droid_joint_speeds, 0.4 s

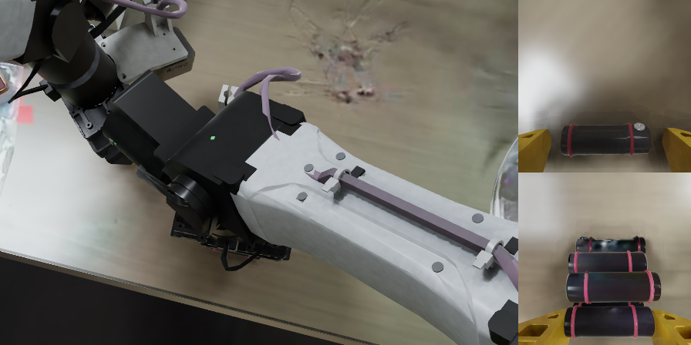R joints 60 118 89 -56 14 59, 234 41 50, 25 -2 -97, 2 -100 3, 50. L joints -14 103 61 -35 8 30, 336 193 17, 17 -18 -97, -71 -70 0, 75. Camera 2 0 703, 40 5 -92, 21 -98 4

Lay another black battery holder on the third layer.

[0.00, 0.00, 0.00, 0.00, 0.00, 0.00, 0.57, 0.01, 0.00, 0.00, 0.00, 0.01, 0.00, 0.21]
